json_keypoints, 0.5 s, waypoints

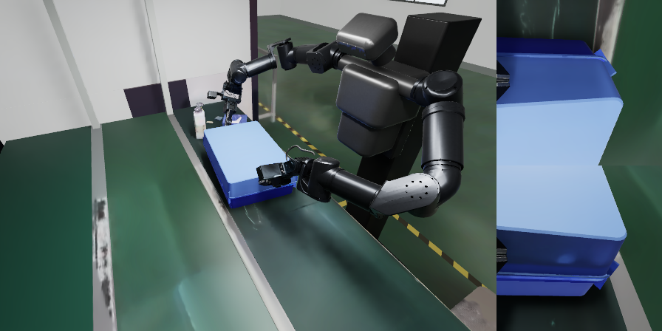R 335 -535 128, 39 56 -73, -1 -79 -62, 0. L 383 -64 130, 30 -63 -72, -13 -77 62, 0. Camera 786 616 801, -35 -72 -60, -90 44 0
{"right": {"points": [287.8, -602.4, 214.9, 335.0, -526.8, 134.0, 334.8, -542.6, 121.7]}, "left": {"points": [347.2, 11.9, 215.7, 382.0, -71.2, 135.8, 384.6, -55.8, 123.4]}}

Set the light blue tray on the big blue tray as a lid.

{"right": {"points": [285.7, -615.6, 213.0, 332.1, -537.8, 133.7, 332.1, -553.6, 120.8]}, "left": {"points": [342.2, 23.7, 217.4, 374.6, -61.3, 138.5, 377.4, -46.1, 125.8]}}
